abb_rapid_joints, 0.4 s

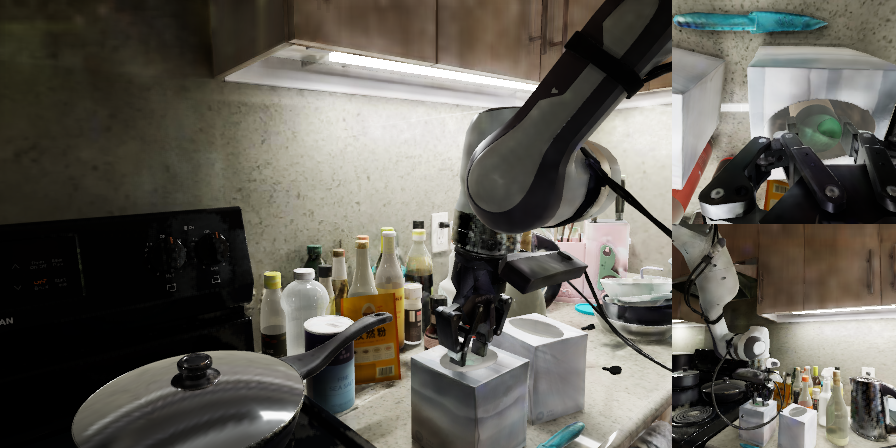R joints -10 1 11 -142 2 150 -1, 507 12 121, 12 2 -99, -2 100 2, 44. Camera 140 489 396, 81 -57 -13, -58 -82 -3
MoveAbsJ [-10.4,0.7,11.4,-141.7,2.4,150.4,-1.1], vmax, fine, tool0;
g_MoveTo 43.9;

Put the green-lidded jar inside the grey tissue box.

MoveAbsJ [-10.2,1.2,11.5,-142.6,-0.1,151.8,1.7], vmax, fine, tool0;
g_MoveTo 3.2;
